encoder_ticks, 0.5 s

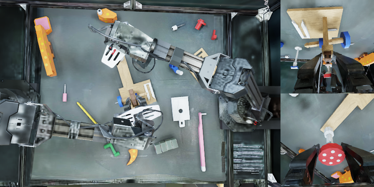R joints -22 42 -44 0 90 -169, 199 48 123, 1 1 -100, -85 53 0, 48. L joints -9 35 -23 27 90 60, 28 -8 114, 49 13 -86, -30 95 -2, 22. Camera 10 10 846, 5 -6 -100, 1 -100 6
1800,2527,1549,2049,3075,127,48,1946,2442,1789,2350,3075,2725,22

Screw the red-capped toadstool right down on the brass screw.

1802,2527,1553,2050,3070,433,44,1951,2453,1785,2342,3080,2728,0
